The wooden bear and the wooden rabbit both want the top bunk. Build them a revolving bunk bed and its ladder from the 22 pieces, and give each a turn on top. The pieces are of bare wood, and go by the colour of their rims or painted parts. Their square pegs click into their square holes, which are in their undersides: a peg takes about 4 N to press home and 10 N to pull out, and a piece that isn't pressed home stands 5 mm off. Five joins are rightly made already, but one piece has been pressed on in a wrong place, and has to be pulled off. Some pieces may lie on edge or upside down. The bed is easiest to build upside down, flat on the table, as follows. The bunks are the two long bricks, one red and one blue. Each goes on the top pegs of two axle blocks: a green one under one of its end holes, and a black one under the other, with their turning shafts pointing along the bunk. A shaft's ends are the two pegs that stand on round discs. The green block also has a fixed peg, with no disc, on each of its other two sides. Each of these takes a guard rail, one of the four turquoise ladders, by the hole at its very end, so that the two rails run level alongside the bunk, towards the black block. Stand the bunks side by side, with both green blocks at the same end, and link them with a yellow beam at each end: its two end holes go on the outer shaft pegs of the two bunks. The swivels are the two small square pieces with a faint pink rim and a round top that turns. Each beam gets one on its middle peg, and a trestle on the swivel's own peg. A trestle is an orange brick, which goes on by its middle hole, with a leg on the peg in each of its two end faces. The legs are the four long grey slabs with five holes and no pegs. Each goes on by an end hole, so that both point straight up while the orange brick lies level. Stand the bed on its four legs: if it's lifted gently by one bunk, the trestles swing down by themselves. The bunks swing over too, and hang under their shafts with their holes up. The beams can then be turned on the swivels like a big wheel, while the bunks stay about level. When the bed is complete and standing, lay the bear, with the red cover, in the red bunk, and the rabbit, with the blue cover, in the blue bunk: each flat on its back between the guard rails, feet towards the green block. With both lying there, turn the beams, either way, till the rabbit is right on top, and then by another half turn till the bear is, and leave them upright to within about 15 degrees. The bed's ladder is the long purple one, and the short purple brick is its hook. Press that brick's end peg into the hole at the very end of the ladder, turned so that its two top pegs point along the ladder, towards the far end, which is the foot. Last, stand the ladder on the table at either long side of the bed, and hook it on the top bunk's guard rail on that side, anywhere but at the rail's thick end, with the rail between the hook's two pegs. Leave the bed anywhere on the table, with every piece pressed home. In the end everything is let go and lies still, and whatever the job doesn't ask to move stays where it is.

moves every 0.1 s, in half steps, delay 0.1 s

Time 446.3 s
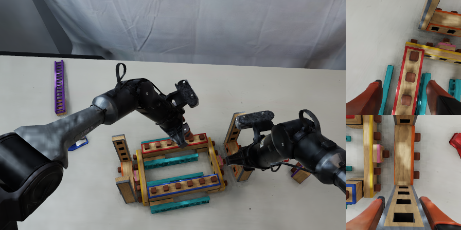C556 R550660321493597523598503517031 L512663344549586513532496405045

R492516502506500498490 L538546494506526504500
R492514502506498498490 L528538497504516502500
R494516502 L524534499502510500500
R498512502 L516522501
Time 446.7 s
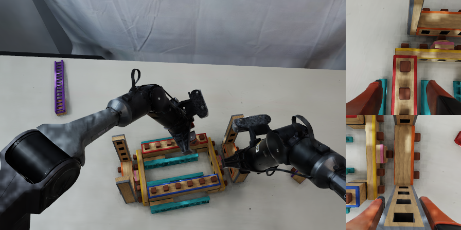C556 R548662320493597524599503515031 L517669343549587509518499402045

R502510504 L510514502
R504506504 L508510502
R504506504 L506508502
R504506504 L506508500
